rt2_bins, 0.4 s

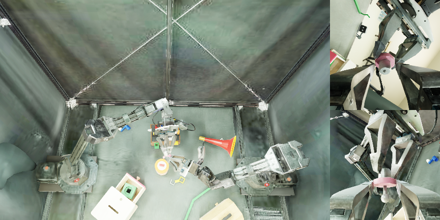R 31 -3 269, 49 87 0, 44 -25 -86, 36. L 56 2 275, -96 -10 -26, -18 -48 86, 34. Camera -229 12 1245, 45 0 -89, 2 -100 1

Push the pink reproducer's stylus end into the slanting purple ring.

0 128 128 128 128 128 128 255 136 129 130 128 128 127 86
